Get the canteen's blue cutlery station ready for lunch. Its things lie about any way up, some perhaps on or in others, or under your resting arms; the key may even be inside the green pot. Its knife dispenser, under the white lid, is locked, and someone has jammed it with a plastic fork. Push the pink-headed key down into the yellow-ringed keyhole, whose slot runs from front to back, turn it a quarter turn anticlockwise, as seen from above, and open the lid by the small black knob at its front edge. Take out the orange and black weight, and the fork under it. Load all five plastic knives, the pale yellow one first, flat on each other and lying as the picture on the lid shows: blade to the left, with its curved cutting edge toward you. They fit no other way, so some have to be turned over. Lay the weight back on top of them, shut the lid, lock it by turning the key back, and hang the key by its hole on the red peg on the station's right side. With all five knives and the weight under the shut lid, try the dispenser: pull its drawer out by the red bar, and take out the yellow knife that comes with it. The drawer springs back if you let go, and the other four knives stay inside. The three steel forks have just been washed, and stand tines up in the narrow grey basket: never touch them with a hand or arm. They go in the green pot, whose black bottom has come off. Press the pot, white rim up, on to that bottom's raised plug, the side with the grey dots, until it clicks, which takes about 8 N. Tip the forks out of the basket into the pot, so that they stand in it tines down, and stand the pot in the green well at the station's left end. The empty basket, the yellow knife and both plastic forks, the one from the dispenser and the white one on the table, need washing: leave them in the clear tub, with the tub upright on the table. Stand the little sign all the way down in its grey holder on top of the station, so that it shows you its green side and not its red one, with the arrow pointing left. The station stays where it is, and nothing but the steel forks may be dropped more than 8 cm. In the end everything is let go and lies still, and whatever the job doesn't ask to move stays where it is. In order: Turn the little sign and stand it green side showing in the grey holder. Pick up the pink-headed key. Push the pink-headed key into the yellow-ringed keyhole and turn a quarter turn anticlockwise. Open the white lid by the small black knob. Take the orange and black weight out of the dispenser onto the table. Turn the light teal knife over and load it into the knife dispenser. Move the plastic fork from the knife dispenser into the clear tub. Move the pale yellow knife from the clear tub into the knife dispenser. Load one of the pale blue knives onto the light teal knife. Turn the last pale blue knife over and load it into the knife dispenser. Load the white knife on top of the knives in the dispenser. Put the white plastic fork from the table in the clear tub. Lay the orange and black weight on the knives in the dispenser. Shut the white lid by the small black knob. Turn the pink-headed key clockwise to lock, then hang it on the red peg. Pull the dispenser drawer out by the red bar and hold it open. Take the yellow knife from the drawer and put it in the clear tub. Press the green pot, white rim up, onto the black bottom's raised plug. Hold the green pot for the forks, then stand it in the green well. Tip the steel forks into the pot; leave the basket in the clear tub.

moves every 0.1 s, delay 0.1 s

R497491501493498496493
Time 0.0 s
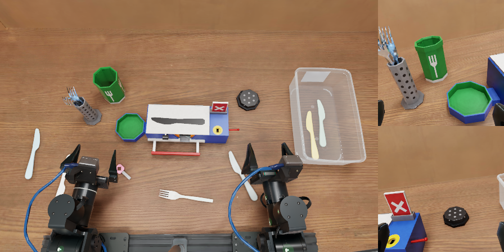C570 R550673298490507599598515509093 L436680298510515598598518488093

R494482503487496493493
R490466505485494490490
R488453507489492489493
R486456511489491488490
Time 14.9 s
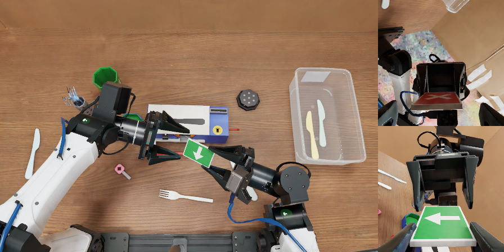C570 R510655286407499536529438573046 L498656293596525485528434570070

L507505499495496504500
L508504499497497503500
L507504498497497503500
L507503498498497503500
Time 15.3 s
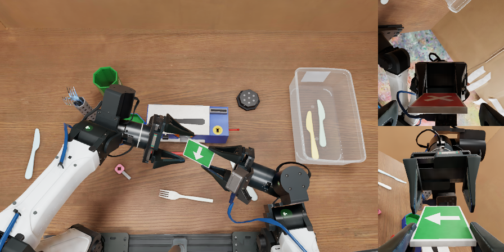C570 R510655286407499536529438573046 L500656291595526485528436572070

L506503500498497503500
L503504502499497503500
L501505503499497503500
L500504504500498502500
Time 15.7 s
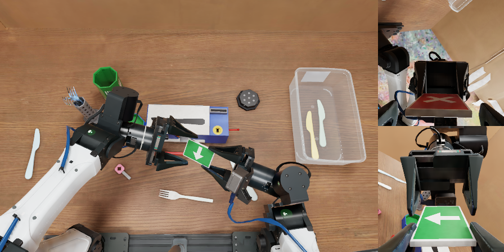C570 R510655286407499536529438573046 L502655290595526485528438573070

L501503503
L501503503
L501503503
L500503502
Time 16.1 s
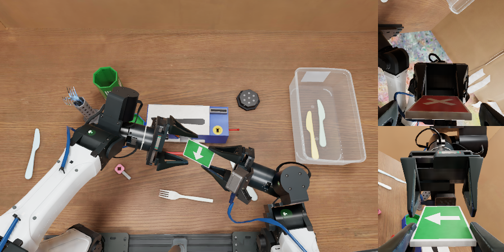C570 R510655286407499536529438573046 L502656291595527486528438573070

L500502501
hold
hold
hold
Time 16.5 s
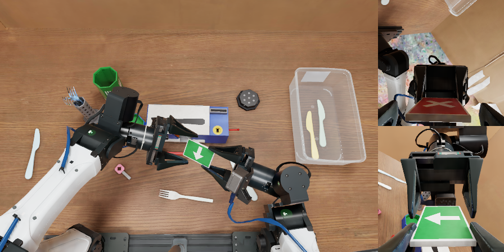C570 R510655286407499536529438573046 L502656291595528487528438573070

L500501500500500500495
L500501500500500500495
L500501500500500500490
L500500500500500500490
L500500500500500500490
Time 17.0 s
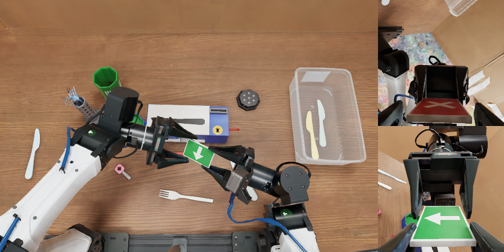C570 R510655286407499536529438573046 L502656291595528487528438573059

L500500500500500500490
L500500500500500500490
L500500500500500500490
L500500500500500500490
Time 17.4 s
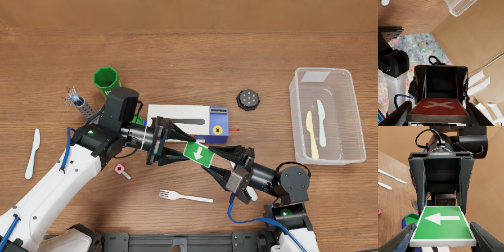C570 R510655286407499536529438573046 L502656291595528487528438573046

L500500500500500500495
L500500500500500500495
L500500500500500500495
L500500500500500500505
